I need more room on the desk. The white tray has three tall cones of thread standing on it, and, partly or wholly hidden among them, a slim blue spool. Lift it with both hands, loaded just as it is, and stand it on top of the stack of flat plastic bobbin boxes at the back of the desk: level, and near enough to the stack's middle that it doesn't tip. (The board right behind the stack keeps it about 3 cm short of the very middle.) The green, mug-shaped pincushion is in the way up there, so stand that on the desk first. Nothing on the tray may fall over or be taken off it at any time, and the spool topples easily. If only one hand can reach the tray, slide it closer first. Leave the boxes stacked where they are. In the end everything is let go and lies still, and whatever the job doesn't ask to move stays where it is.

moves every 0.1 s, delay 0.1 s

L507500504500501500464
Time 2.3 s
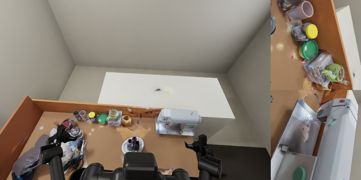C551 R618776343472558576594501533107e596762230 L382778361545560567582501443107e400756253

L514500508499501499464
L533499520498503499473
L549499530498504498491
L559499534498505498500
L561500533498505498500
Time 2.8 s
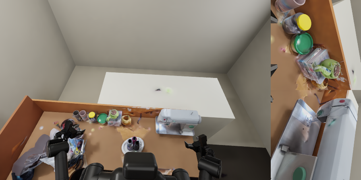C551 R618776343472558576594501533107e596762230 L399779372549561562581496441071e401758260

L562500532498506498500
L561502531498505498500
L557503526499504499500
L555505522499503499500
L537505513
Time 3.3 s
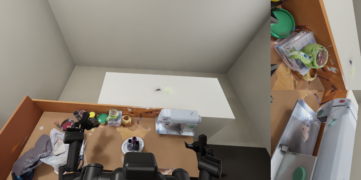C551 R618776343472558576594501533107e596762230 L425781386554562557577492436071e405760273

L521502506
L507501502
L503500501
hold
hold
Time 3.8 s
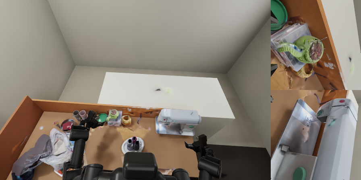C551 R618776343472558576594501533107e596762230 L433783388555562556576492435071e408762277

L506505503501499500494
L510510505501497500494
L518518508500497499485
L522523511499496499488
L523523513499497500482
L520520514500499500487
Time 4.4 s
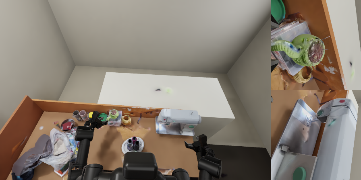C551 R618776343472558576594501533107e596762230 L441792393551562560580492441051e415766279

L513512510500500500490
L507507505
L502502503500500500460
L501501501500500500460
L500500501501500500474
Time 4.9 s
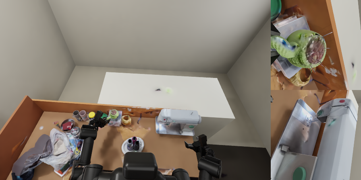C551 R618776343472558576594501533107e596762230 L444795396551562560580492441021e418767281

L500500501501500500487
L500501500500500500487
L499500500500499500487
hold
hold
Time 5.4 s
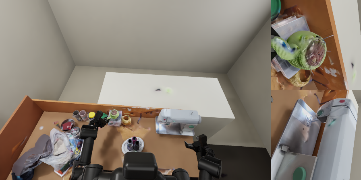C551 R618776343472558576594501533107e596762230 L444795396551562560580492441014e418767281

hold
hold
R494501502500500500460 L499493496
R489502503500500501460 L499487492
R472503507499500502460 L491483472500495500490
R460505511498500502460 L483483453500491500490
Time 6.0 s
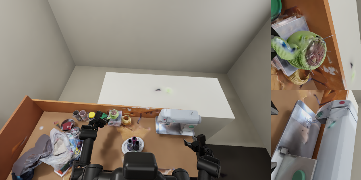C551 R613777344473559576595503532066e594764231 L443791391548562562582492444014e419768274

R452504513499499503468 L480495443500489499490
R451505513499499503480 L478505440500488499490
R451506513499499503493 L479520441499488500490
R451506513499499503500 L480529444499488500490
R451506512498499503500 L485542452499489500490
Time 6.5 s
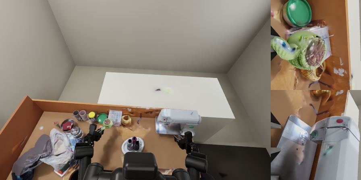C551 R592780349470560574595507532034e588768235 L434793365536561571591492460014e425770249

R450506512499499503500e489507513 L488552461499489500490e518485447
R450506513499499504500 L493557472498493499490e505486465
R451508511498499504500 L497557479497497499490
R451508512499499503500 L501543489
R450509511499499503500 L502532494e489496498
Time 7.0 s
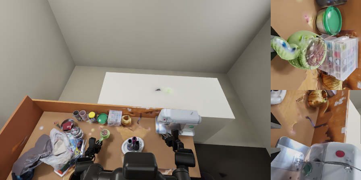C551 R565785355467561572594514531034e578772242 L429819350526561574596492473014e433766229

R451512509498499504500 L501518499e481494499
R452514509498499504500 L501510497
R455519507498500504500e484502504 L502504499
R455522505498499504500e488501500 L501502500e485494499
R467533497497499503500 Le480492499
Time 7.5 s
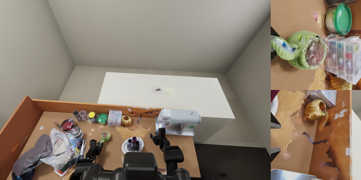C551 R542794359464561570593520531034e569774244 L429824350526561575596491474014e429764229

R473541491497499503500 L501501498
R481548488497500502500 L502501498
R484548488497500502500e510496485
R487543490e516497491 Le486494501
R493537492 Le484493501
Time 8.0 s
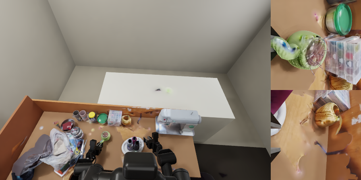C551 R533812356461561569592524530034e567773238 L429824350526561574596492473014e425763229

R494522495
R497513496
R499504499e514499502
R499502499e515499502
hold
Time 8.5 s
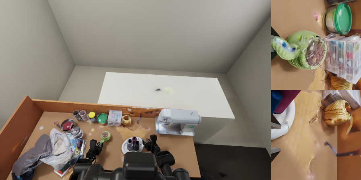C551 R531821354461563568592524530034e571772237 L430824350527561574596492473014e422761229

hold
hold
hold
hold
R495501504 L500500501500499500537
R490501509500499500500 L500500501500499500537
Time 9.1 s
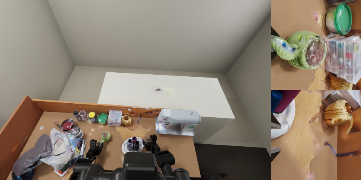C551 R530821355461563568592524530034e573772239 L429824350526562574596492473021e421761229

R488502506e508501510 L501500500500500500529
R491504500e513499505 L501500500500500500510
R495509497 L499496495e491493496
R495511498 L497492491e489489491
R497511499 L493482477
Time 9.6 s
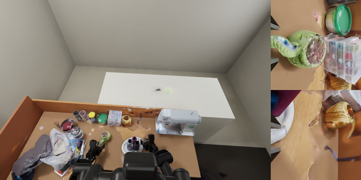C551 R526823356461562568592525531034e575773241 L429823349526561574596491473050e420759227

R498510499e512499504 L489472466
R498508500e515498506 L502472464498496500500
R501508500 L516475468497493500500
R499506500 L535483479496489498500e516489479
R500505499 L545492488494486497500e518500490
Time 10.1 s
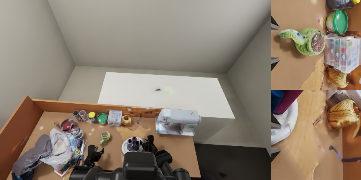C551 R526828356461562567592525531034e579772243 L432811334520564574598491482050e424750213

R500503500e509498503 L554496493494488496480
R500502499e511498504 L554496498495487496480
R501502499500499500466 L554500502495486496487
R500502499500499500466 L555503504496487496500e532520513
R500501499500500500478 L552511508496489496500e524519518
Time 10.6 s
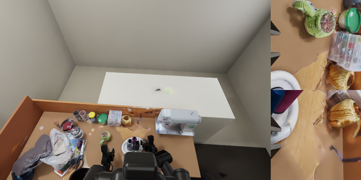C551 R525828356460562568592525532023e581772244 L459811332502572570598485513030e441757215

R500501499499500500478 L550519509496490497500
R500501499499500500478e507499503 L540521511497492497500
Re508498504 L531522511498496498500e505516523
L515515509e494511518
L508508505499500500500
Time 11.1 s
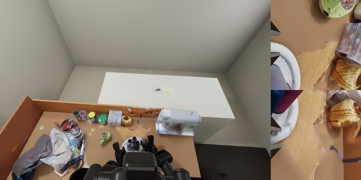C551 R526828356460562568592525531023e583772245 L476821336496575566595483525030e449764223

L502503502
Le494501503
Le493501502
hold
hold
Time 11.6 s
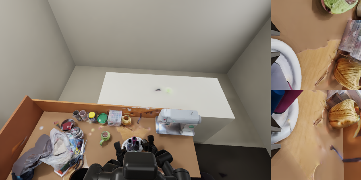C551 R526828356460562567592525531023e583772245 L477822337496576565595483525030e447766225

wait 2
L502501498501496500500
L505501496501492500500
L509507493499495499500e497501502
L508510495e485504508
L504512499
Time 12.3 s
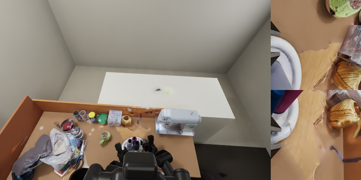C551 R526828356460562567592525531023e583771245 L479824336491575565593483532030e447766226

L504512500
L502510500500500500492e486504510
L501507500500500500492e481504512
L501506501500501501495
L501505500
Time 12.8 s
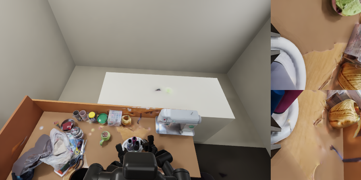C551 R526828356460562567592525531023e583771245 L480829336491575565593483532023e440768230

L501504500e485502511
L501504500e480503514
L501504499500501500478
L501504498499501500478
L501504497499501500481
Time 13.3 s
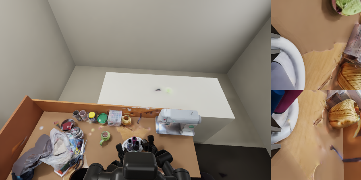C551 R526828356460562567592525531023e583771245 L480829337491575566593483533020e436768233

L501504497499501500481
L501504497499501500481
L501504497
L501504497
L501504497
L501504497
L501504497
L501504497
L501504497
L501504497
R500499500 L501501499
R500498500 L500498500500500500490
R499492500 L500492501
R499486501 L500486501e484500509
R498473505 L498474505e480500512
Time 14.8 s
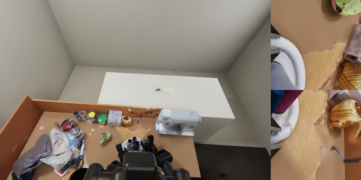C551 R525827355460564566592525531023e583772246 L480827336490576565593484533020e434768234

R497463508 L498464510
R494455513503502501490 L494457516502502499490
R491451517503504501490 L490453520502503499490
R486451522502505501490e485506523 L484453528503503499490
R483453526502505501490e482506530 L481456534503504499490
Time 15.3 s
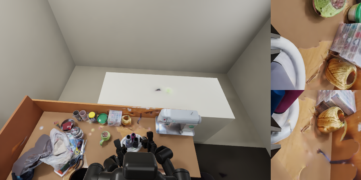C551 R522809359464565567593525526023e578773250 L475809342494576564594484529020e426769242

R479459531503505501490 L477463539502505499490
R477466532503506501490 L474469542502506499490
R474472534502507501490 L471474545502506500490
R473476535502507501490e477498537 L470478546502505500490
R472479536502506501490e484495539 L470482547502505500490
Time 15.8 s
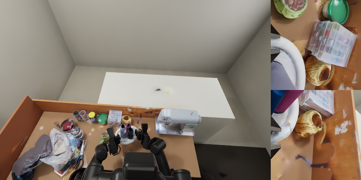C551 R510796373472565571596524516023e565774266 L462796361502576565597482518020e416768259

R472482538502504501490 L470486547502504500490
R471486539502504501490 L469489547502503500490
R470489540502504501490 L469492547501503500490
R470492540502503501490e502479551 L470495546501503500490
R471493540502502500490e502475552 L471497545
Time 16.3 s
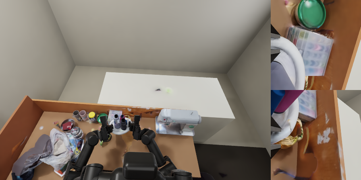C551 R496794391478564573597524508023e560768287 L447794384507576565598482510020e408762277

R474496537502502500490 L474501540501501500490e498490528
R476498534 L476503537501502500490
R480502527 L481506529
R484502522502501499490 L485507523
R489503515 L490507515
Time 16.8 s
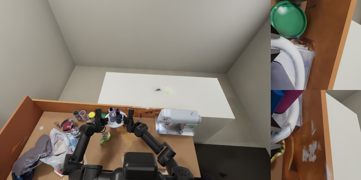C551 R485798405480565574597525505023e559756305 L436798399509576565598482507020e406757288

R493500511 L494505510
R496498506 L497502505
R497496504 L498500502
R497497502 L498501501
R498498502 L499502501
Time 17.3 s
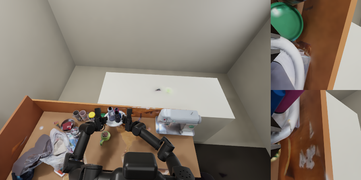C551 R484799408481564575597523505022e558751311 L435799402509575565598482507020e406757290

R498499501e503494506 L499503501
R498500501e504493506 L499503500
L500503499
L500502499
L500502499
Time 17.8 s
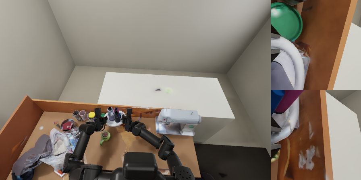C551 R484799408481563575597523505022e559749312 L434800402509575566598482507020e406757290

L500502499
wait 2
R499499500500500501514 L500501499499501500514
R499499500500500501512 L500501499499501500510
R500499500500500500509 L500501500500500500508
L500499500
R499498500
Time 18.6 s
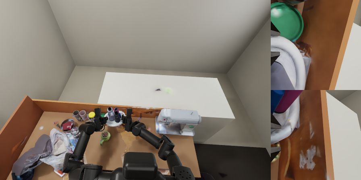C551 R484800408480564575597524505032e559750312 L434801402509575565598482507029e406757289

R499498500 L501498501
L501498501
R501497498 L500496499
R502495496 L499493496
R507488489 L492486487
R511481482 L486478480
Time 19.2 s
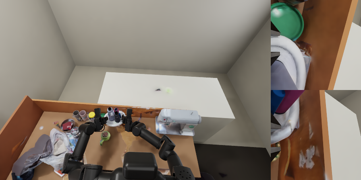C551 R485797406481563575597523505032e563750312 L434798399510575565598481507029e404756287

R516475479 L478473476
R519472479e536498496 L475472474
R520473482e533496497 L473475475
R519474485 L474478478
R512483490 L482486485
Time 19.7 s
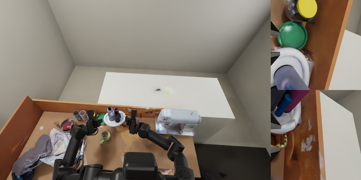C551 R494785397481564575597524505032e576750310 L425785388510575565598481507029e397752278

R506492495 L490493492
R502498497 L496498496
L498499499
hold
hold
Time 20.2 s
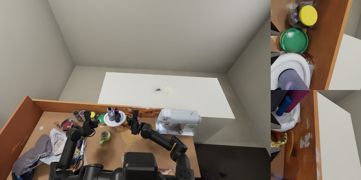C551 R496782395480563575597524505032e580750309 L421782385509575565598481507029e394750275

hold
hold
hold
hold
hold
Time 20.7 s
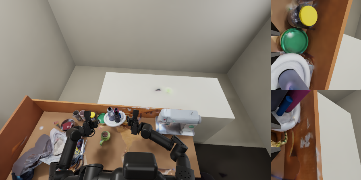C551 R496782395480563575597524505032e580750309 L421782385509575565598482507029e394750275

hold
hold
hold
hold
hold
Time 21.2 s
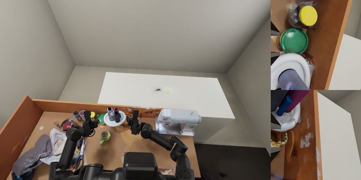C551 R496782395480563575597524505032e580750309 L421782385509575565598482507029e394750275

done
